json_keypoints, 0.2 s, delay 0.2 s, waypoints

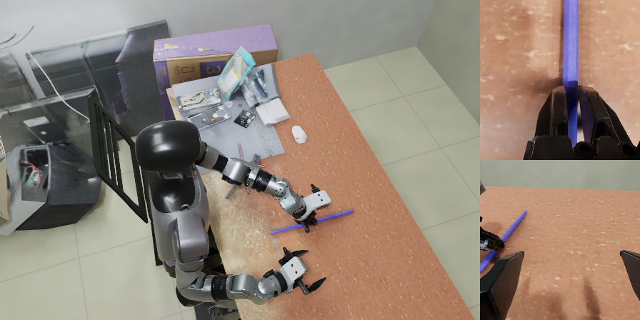R 307 -206 110, 93 26 -28, 26 -97 -4, 81. L 380 -39 13, 52 -9 -85, 4 -99 14, 11. Camera 13 -546 1262, 13 53 -84, 97 -24 0
{"right": {"points": [195.5, -236.6, 142.7, 293.5, -156.6, 111.5, 319.7, -254.5, 107.6]}, "left": {"points": [317.3, -28.1, 114.7, 380.3, -54.4, 14.8, 379.0, -24.0, 10.7]}}

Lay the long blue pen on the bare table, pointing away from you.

{"right": {"points": [195.5, -236.6, 142.8, 293.5, -156.6, 111.6, 319.7, -254.4, 107.7]}, "left": {"points": [317.4, -33.7, 120.6, 382.3, -55.9, 21.6, 381.9, -36.1, 18.9]}}
